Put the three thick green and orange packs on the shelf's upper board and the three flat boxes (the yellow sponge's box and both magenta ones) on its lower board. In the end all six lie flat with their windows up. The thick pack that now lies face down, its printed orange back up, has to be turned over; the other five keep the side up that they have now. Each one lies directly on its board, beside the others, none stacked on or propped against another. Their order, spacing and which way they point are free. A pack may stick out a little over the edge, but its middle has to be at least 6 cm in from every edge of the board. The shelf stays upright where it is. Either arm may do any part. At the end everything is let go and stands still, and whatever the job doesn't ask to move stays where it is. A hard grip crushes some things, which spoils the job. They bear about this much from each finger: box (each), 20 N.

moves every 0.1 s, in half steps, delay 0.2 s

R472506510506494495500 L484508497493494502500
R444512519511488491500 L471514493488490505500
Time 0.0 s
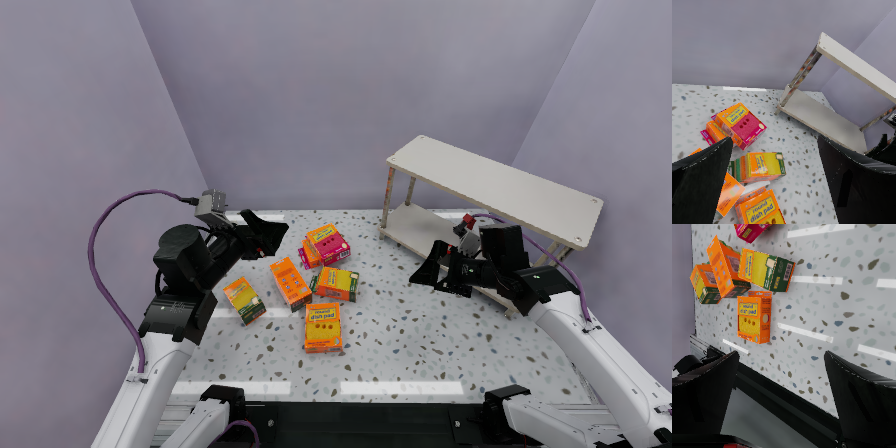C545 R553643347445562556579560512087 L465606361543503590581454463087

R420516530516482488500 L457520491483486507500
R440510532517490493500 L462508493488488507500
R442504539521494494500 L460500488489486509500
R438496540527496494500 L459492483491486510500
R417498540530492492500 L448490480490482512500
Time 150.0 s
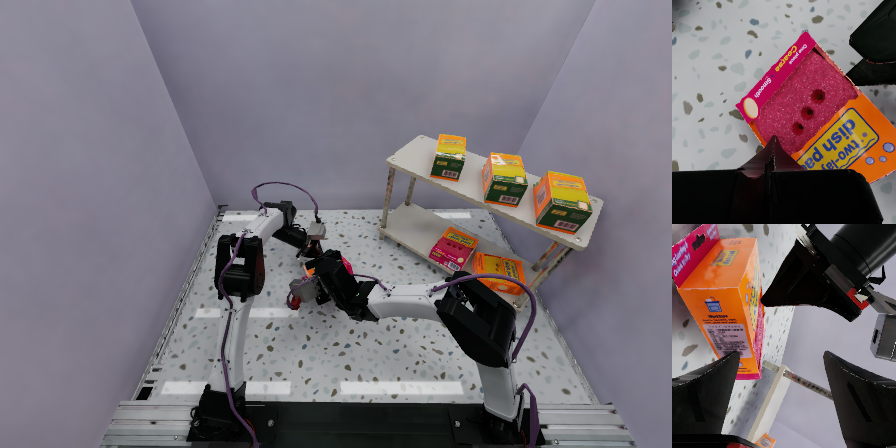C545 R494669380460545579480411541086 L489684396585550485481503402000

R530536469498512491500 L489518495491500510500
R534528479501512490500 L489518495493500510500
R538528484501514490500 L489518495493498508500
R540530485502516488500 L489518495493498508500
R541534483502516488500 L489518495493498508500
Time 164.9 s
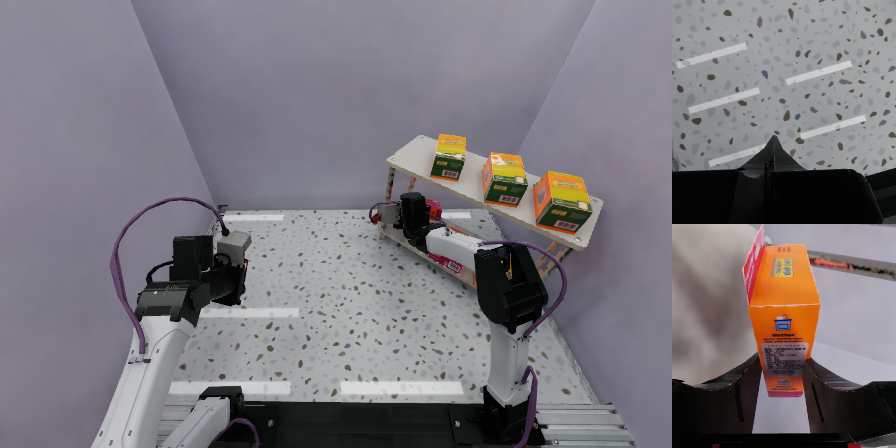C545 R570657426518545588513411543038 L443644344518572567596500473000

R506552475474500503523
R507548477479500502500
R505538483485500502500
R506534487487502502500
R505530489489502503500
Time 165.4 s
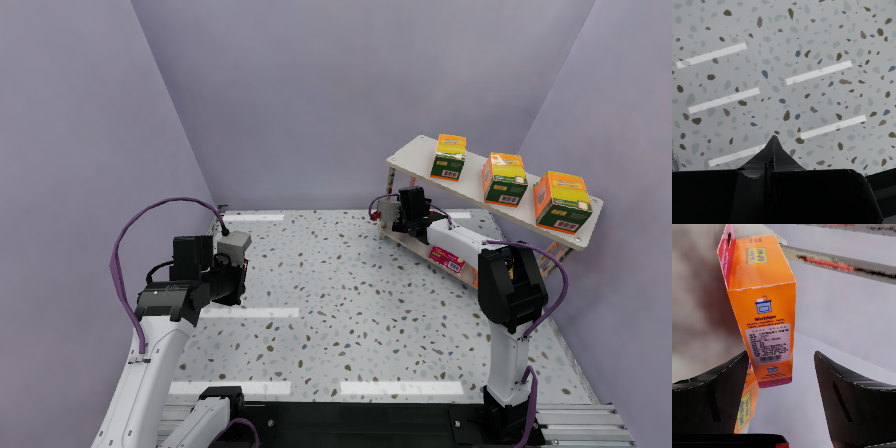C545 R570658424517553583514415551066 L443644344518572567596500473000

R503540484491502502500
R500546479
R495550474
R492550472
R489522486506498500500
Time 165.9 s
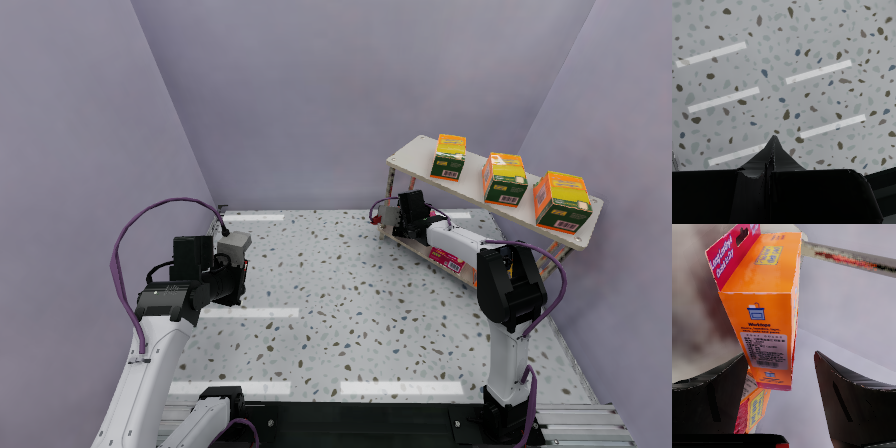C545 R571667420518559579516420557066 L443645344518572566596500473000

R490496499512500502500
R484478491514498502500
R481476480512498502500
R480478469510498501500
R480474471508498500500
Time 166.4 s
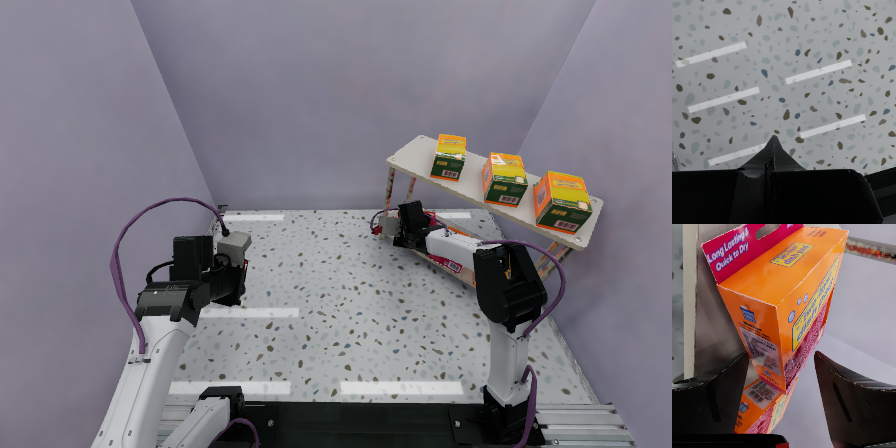C545 R571672418518560578516420558066 L443645344518572566596500473000

R481474471506498500500
R485472474506500500500
R488472471506500500500
R486472469506500500500
R489472467506500500500
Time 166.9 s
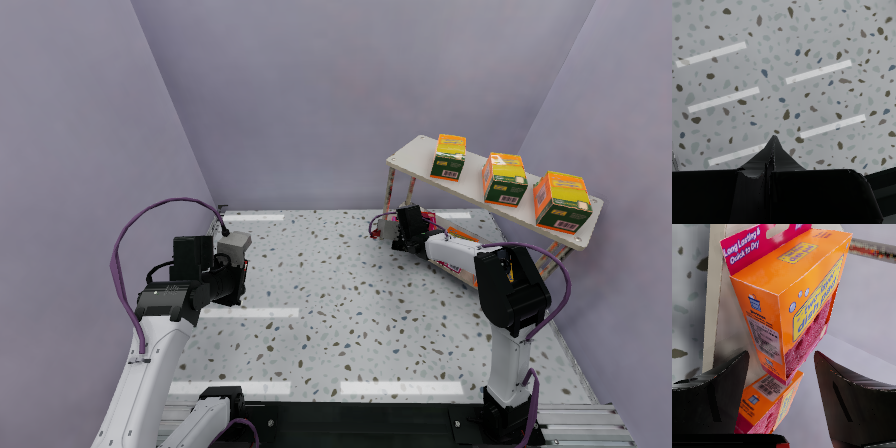C545 R570672414517560578516420558066 L443645344518572566596500473000

R488470469507500498500
R492470477509500498500
R493470483509500498500
R495470488509502498500
R495470490509502498500
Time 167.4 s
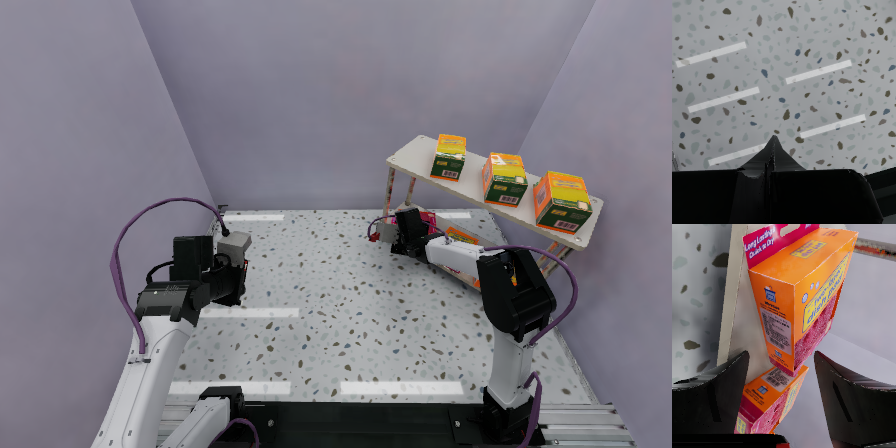C545 R568672411517560578516420558066 L443645344518572566596500473000

R495470490509502498500
R495470490509500498500
R494470492509500498500
R499472498508500500500
R501478504506502500500
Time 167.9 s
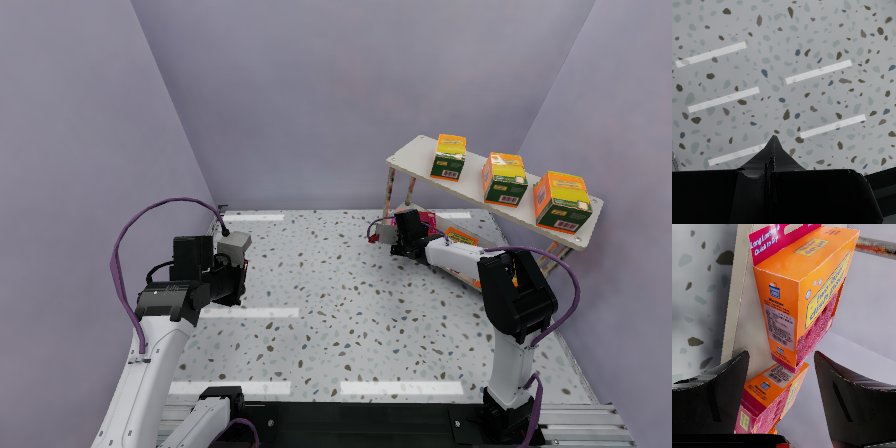C545 R568671409517560578515420558066 L443645344518572566596500473000

R501492504
R501502502
R499504502
R499504504
R499504504
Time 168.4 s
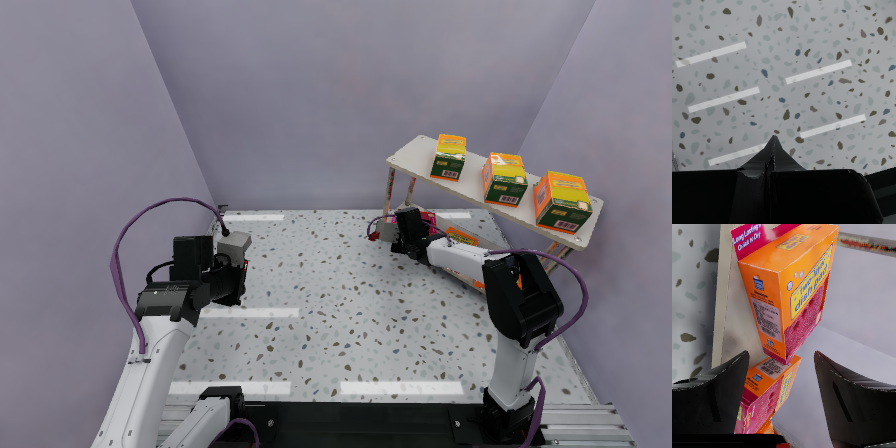C545 R568668410518557580516418555066 L443645344518572566596500473000

R499504504
R499504504
R499504504
R499504502
R499504502
R499504502
R496490486 L500500500500502500540
R492474470 L500500500500502500540
R489458447 L500500500500502500540
R488444428 L500500500500502500540
R494438417 L500498500500500500540
R504458432 L500500500500500500530
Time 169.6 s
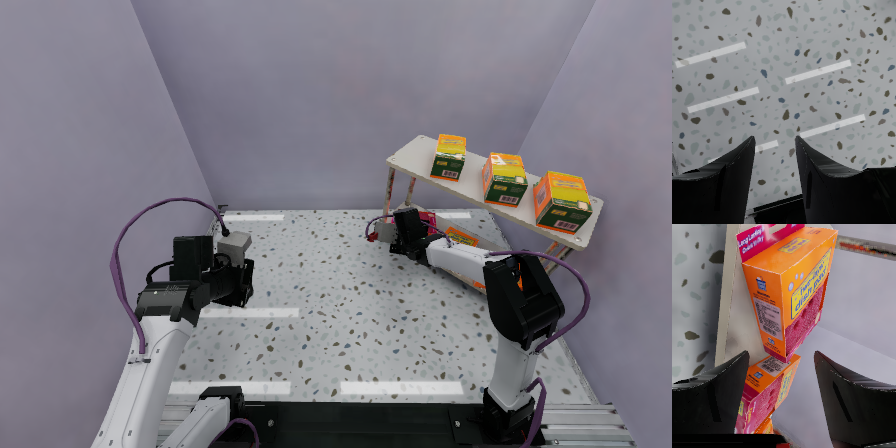C545 R565665406516557581515418555066 L443645344519572566596500473056

R508478438494504498521 L500498500500500500509
R511498443490504497521
R509504442489504495515
R506496445493504496500
R506490452494504498500
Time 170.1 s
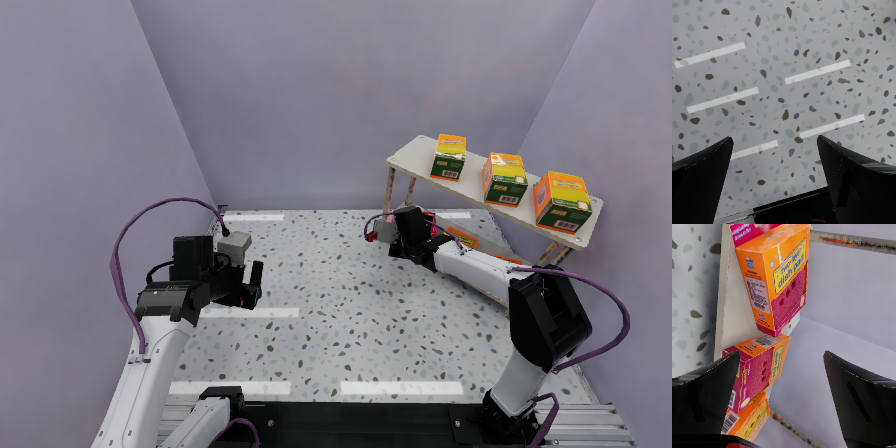C545 R564656398515556582516417554087 L443645344519572566596499473086

R509492457494504498500
R510496459494504498500
R510498459495504496500
R508498459495504496500
R510498461495504496500
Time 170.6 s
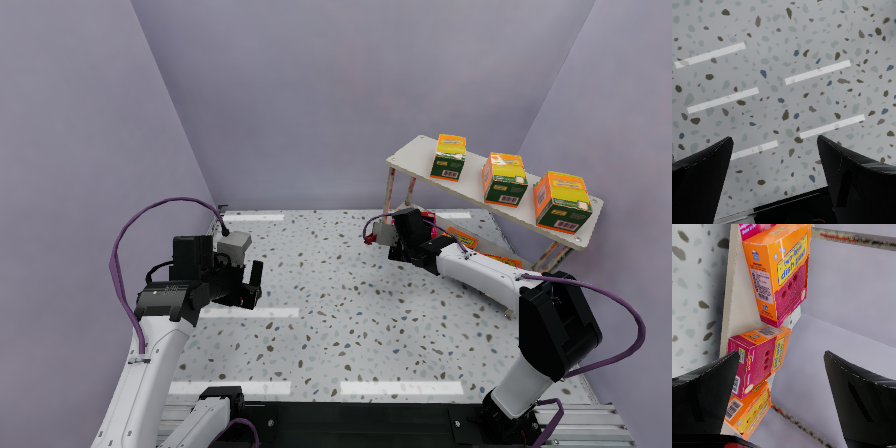C545 R562653395515555582516417553087 L443644344519572566596499473086

R512502468495504496500
R514506473495504496500
R514508475494502498500
R513508477494502498500
R513508477
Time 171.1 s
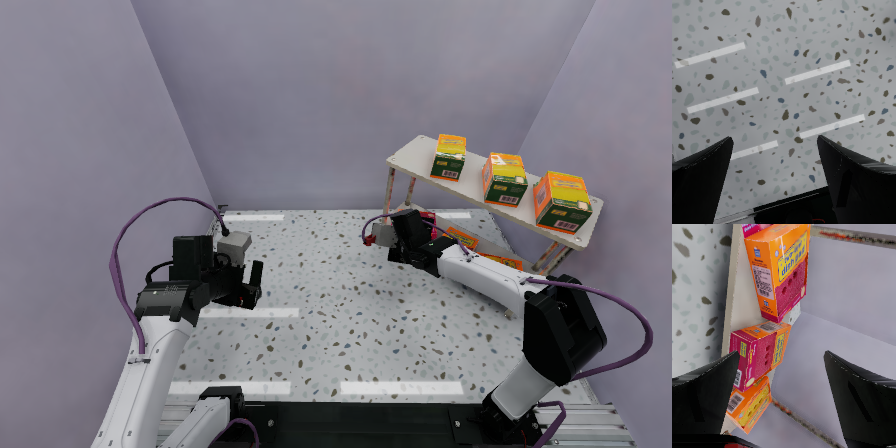C545 R562652393516555582516417553087 L443644344519572566596499473086

R510506480
R506504487
R504502495
hold
hold
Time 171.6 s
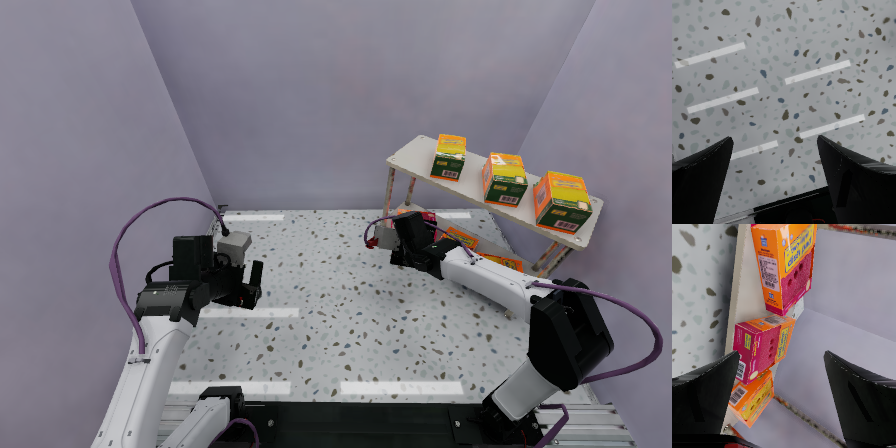C545 R564653390517557580516418555087 L443644344519572566596499473086

hold
hold
hold
hold
hold
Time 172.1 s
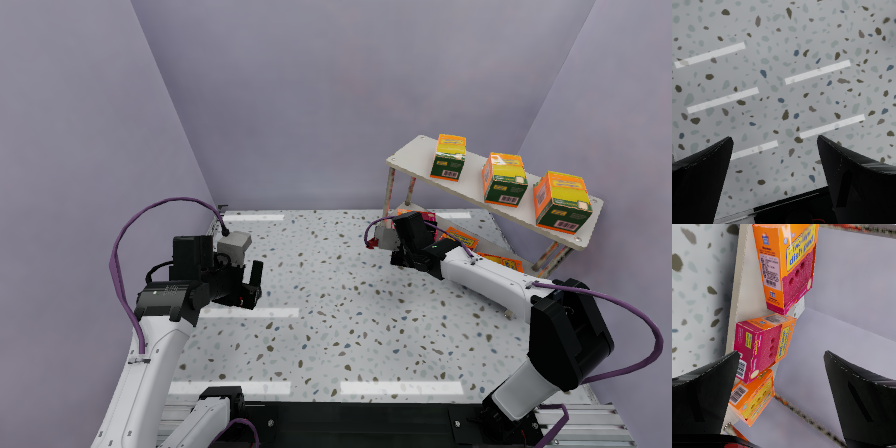C545 R564653390517557580516418555087 L443644344519572566596499473086

hold
hold
hold
hold
hold
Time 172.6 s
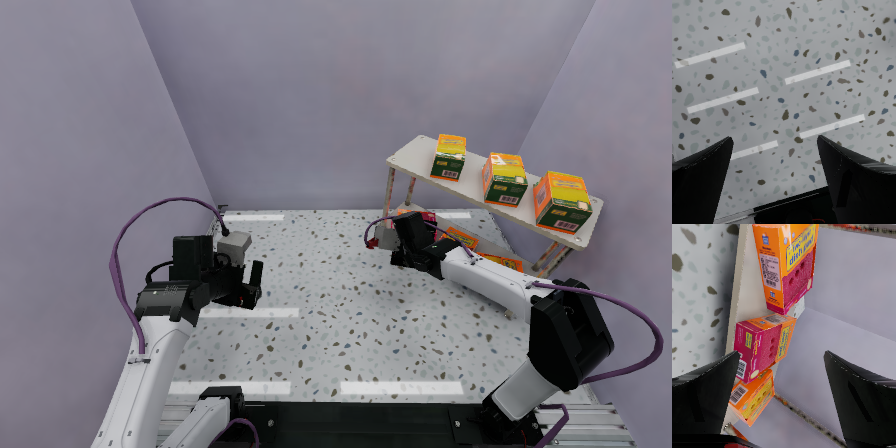C545 R564653390517557580516418555087 L443644344519572566596499473086

hold
hold
hold
hold
hold
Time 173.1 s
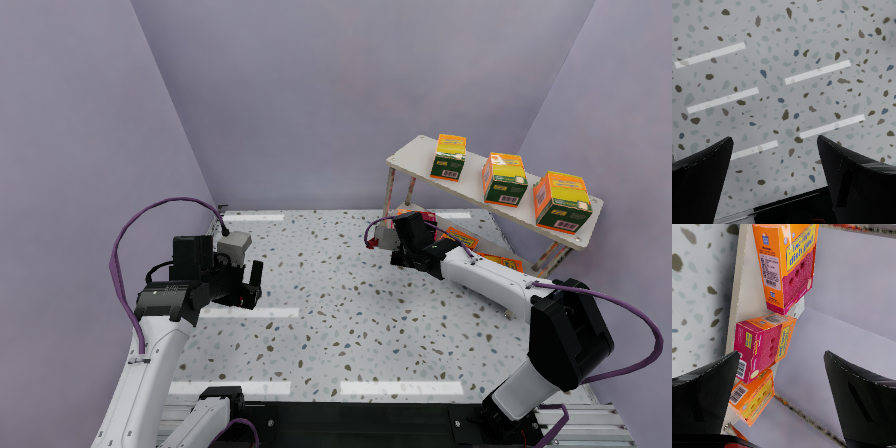C545 R564653390517557580516418555087 L443644344519572566596499473086

done
